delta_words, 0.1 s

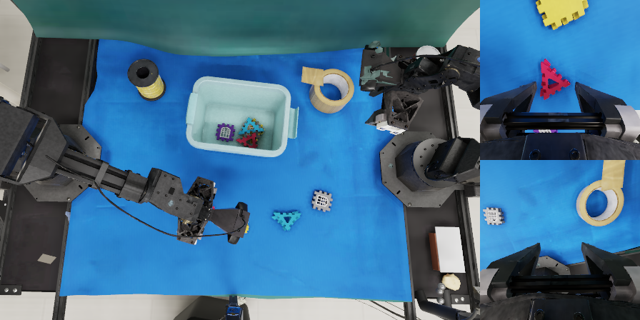R 307 630 258, -21 98 5, 22 0 98, 60. L -88 798 40, -3 100 2, -29 1 -96, 59. Camera 819, 2 98 21, 100 -2 0

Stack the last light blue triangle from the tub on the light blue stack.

R left 58 up 3 away 1 cw 4 tipright 1 open 1 L right 1 up 4 away 1 tipaway 0 open 2
